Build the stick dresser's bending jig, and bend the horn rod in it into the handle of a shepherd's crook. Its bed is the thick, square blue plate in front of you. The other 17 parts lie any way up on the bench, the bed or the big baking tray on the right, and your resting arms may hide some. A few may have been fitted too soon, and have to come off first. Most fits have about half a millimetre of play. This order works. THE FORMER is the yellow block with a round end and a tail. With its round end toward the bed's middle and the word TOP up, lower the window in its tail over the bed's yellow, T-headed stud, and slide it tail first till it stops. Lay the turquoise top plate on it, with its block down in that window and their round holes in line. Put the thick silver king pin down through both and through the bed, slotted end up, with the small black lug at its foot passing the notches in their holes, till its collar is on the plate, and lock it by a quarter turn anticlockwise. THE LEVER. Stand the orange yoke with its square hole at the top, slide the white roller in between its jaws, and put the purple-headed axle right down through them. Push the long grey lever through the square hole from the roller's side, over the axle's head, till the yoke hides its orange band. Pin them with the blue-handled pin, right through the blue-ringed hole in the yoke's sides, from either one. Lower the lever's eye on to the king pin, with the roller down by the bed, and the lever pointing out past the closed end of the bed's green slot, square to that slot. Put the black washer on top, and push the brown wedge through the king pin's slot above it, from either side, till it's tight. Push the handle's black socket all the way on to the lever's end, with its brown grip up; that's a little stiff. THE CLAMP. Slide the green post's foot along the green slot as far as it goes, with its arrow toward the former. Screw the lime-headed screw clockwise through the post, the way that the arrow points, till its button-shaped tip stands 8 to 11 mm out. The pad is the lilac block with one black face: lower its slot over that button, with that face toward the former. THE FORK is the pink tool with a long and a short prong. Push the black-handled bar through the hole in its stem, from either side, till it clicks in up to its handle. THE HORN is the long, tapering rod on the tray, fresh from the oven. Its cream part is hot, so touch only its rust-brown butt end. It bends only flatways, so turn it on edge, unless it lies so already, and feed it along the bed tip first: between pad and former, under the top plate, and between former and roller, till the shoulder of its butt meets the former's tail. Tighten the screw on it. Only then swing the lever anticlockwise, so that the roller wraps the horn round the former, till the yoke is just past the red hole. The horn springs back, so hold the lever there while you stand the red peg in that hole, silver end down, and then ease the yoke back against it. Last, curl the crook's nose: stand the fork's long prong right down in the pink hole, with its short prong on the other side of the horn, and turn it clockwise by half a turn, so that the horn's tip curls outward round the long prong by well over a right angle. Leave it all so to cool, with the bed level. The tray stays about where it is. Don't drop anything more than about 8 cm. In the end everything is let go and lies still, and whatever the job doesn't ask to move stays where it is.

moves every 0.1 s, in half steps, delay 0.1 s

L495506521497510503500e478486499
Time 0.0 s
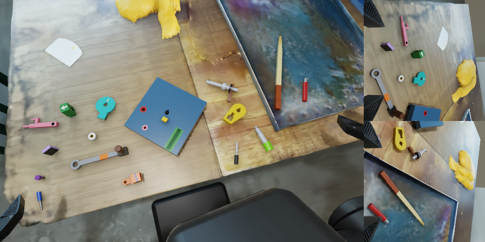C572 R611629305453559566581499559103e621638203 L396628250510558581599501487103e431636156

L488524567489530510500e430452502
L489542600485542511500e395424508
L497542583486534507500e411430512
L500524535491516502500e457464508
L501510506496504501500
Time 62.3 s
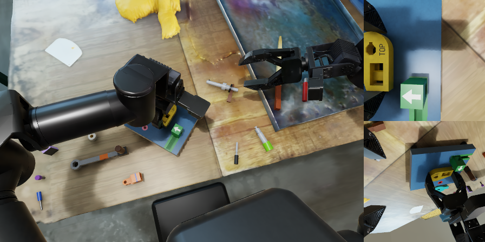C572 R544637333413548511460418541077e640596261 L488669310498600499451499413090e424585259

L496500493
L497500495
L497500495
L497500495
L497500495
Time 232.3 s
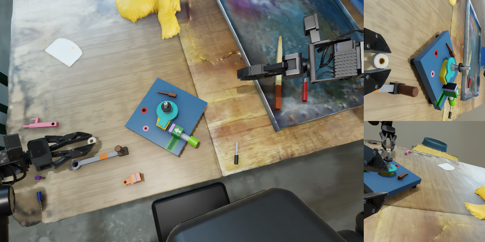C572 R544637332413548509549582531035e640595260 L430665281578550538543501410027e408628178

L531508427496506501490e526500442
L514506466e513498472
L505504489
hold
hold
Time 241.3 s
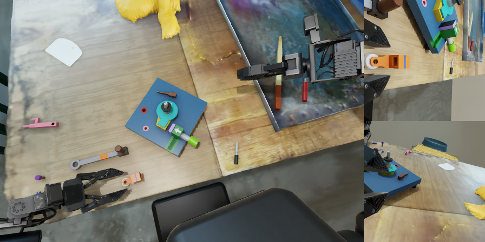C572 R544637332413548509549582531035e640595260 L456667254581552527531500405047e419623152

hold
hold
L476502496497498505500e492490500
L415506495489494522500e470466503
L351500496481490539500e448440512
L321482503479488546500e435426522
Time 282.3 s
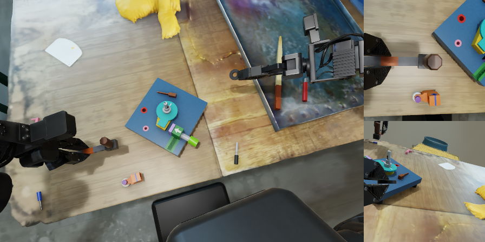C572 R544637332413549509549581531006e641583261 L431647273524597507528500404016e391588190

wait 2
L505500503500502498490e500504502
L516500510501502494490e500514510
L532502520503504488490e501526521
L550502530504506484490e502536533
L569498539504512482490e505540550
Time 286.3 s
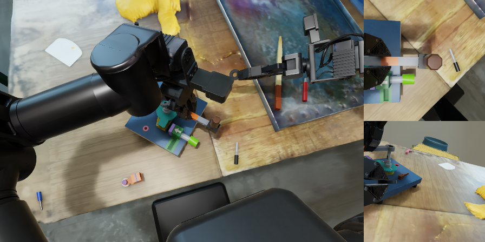C572 R544637332413549509549581531006e641583261 L507642301521597487451499413016e425582260

L500512500e500494500
L498508501
L500510502
L500512500
L500512500
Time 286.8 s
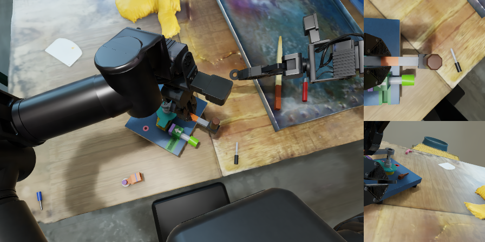C572 R544637332413549509549581531006e641583261 L507645301521597487451499413016e425583260

L500512500
L500512500
L500510500
L500508500
L500508500
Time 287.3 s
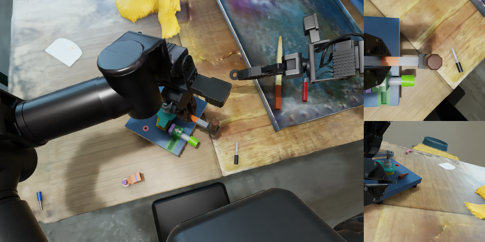C572 R544637332413549509549581531006e641583261 L507647301521597487451499413016e425584260

L498508501
L498508501
L500506502
L500506500
L500506500
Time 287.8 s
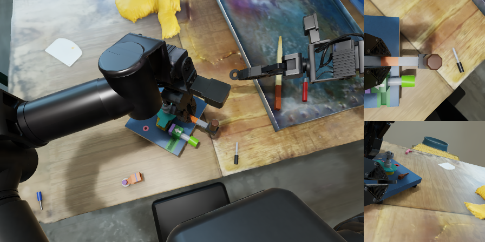C572 R544637332413549509549581531006e641583261 L507648301521597487451499413016e425584260

L500506500
L500506500
L500506500
L500506500
L500506500
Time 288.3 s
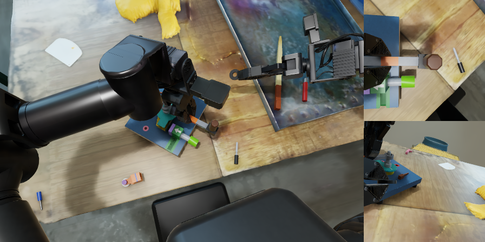C572 R544637332413549509549581531006e641583261 L507650301521597487451499413016e425585260

L500506500
L500506500
hold
hold
hold
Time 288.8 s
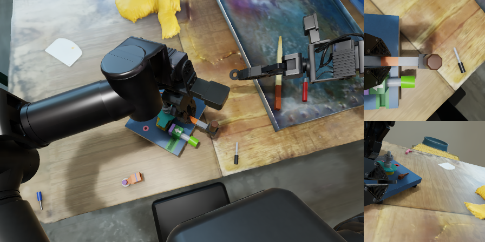C572 R544637332413549509549581531006e641583261 L507651301521597487451499413016e425585260

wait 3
L500502500
L500504500
L500506500
L500506500
L500506500
L500504500
L498504500
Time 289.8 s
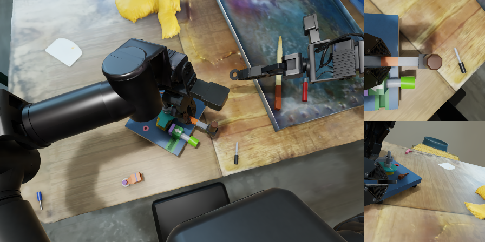C572 R544637332413549509549581531006e641583261 L507652301521597487451499413016e425586260

L500504500
L500506500
L500506500
L500506500
L500504500
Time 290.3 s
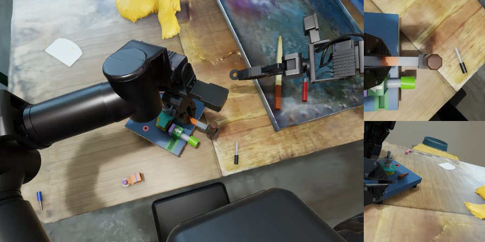C572 R544637332413549509549581531006e641583261 L507653301521597487451499413016e425586260

L500504500
L500506500
L500506500
L500506500
L500506500
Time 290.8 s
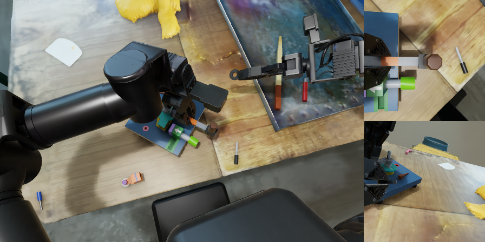C572 R544637332413549509549581531006e641583261 L507654301521597487451499413016e425587260

L500504500
L500504500
L500506500
L500506500
L500500500
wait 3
L500502500501500502490
L500504500503500505490
L500506500504500507490
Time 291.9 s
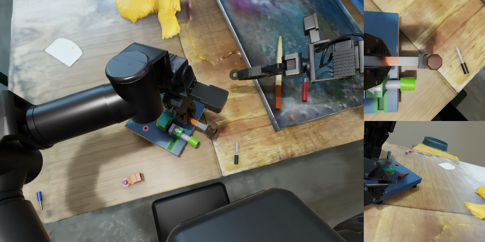C572 R544637332413549509549581531006e641583261 L507655301520597488451499413016e425587260

L500506500504500507490
L500504500503500505490
hold
hold
hold
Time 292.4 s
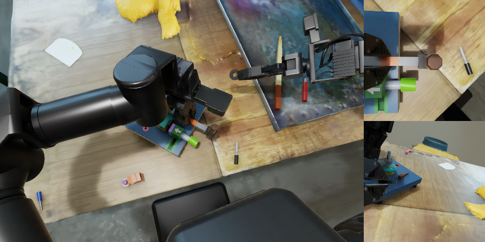C572 R544637332413549509549581531006e641583261 L507656301516598490451499413016e426586261

hold
L500500500502500500522
L500500500500500500522
L500500500500500500519
L500500500500500500508
hold
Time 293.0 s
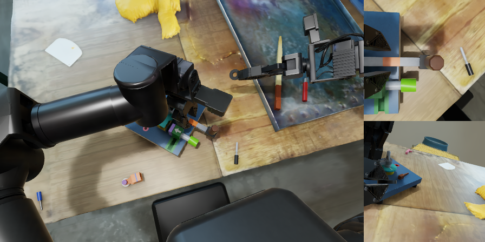C572 R544637332413549509549581531006e641583261 L507656301516598490452499413036e426586261

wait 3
L500492500
L500484500
L500470500
L500460500
L501470502
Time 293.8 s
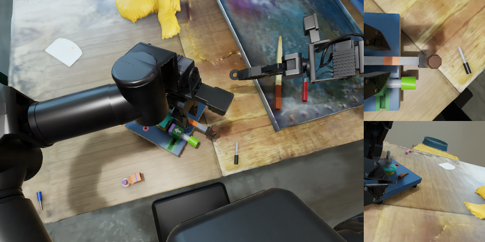C572 R544637332413549509549581531006e641583261 L507651300516598490451499413037e426584261

L501488502
hold
hold
L497496493498502501500e500488500
L486486480498506508500e500458498
L470478470500510516500e499422494
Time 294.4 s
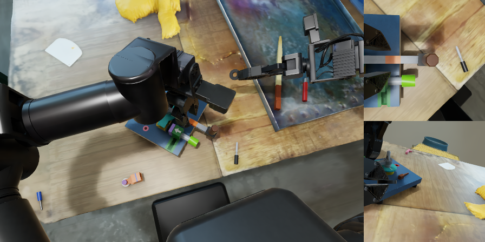C572 R544637332413549509549581531006e641583261 L507649298514598488450497413037e426578260

L453470462501510523500e501398486
L441468464500506525500e501392478
L441470472501502523500e502404474
L456478486503500515500e501434478
L480488497503500507500e501470488
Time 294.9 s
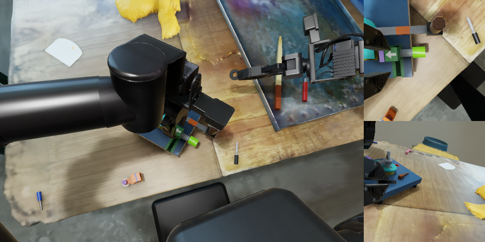C572 R544637332413549509549581531006e641583261 L495643289497599487447487416037e427560257

L494496501
hold
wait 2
L496500499e499498498
L488506499e495494495
L473514500501500504500e492490490
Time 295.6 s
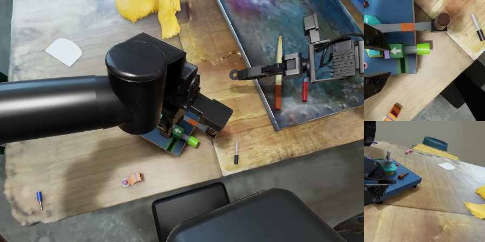C572 R544637332413549509549581531006e641583261 L494643289496599487447487416037e426556255

L459520501501498506500e489486487
L447524500501498506500e484482480
L433528497501496506500e479478475
L424532492499494506500e478474470
L414532488499492506500e476472464
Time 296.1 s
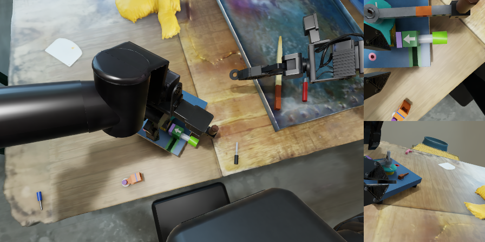C572 R544637332413549509549581531006e641583261 L480650288491599486450484415037e422552250

L408532483499490504500e473470459
L405532474498488501500e472470454
L405530466496486499500e471470450
L409528458497482495500e470472444
L415526451498480491500e469474439
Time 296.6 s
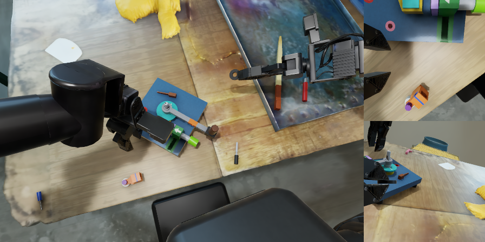C572 R544637332413549509549581531006e641583261 L458659281494598483458482411037e416546239

L424524445496478489500e468478435
L437522442497474485500e468482433
L452520440501472480500e469484429
L467514441501470478500e470488425
L482510444504468474500e472494426
